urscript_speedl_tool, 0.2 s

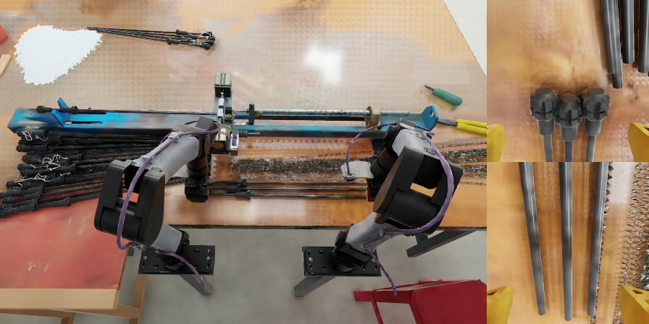R 374 812 386, -7 100 -2, 1 2 100, 72. L -135 804 388, -7 100 0, 0 0 100, 83. Camera 854, 0 87 50, 100 0 0

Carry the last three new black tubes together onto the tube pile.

speedl(in_tool([0.001, -0.003, 0.054, 0.00, 0.00, 0.02]), a=5) # right
rq_move(54) # right
speedl(in_tool([-0.008, 0.000, 0.038, 0.01, 0.01, 0.00]), a=5) # left
rq_move(26) # left
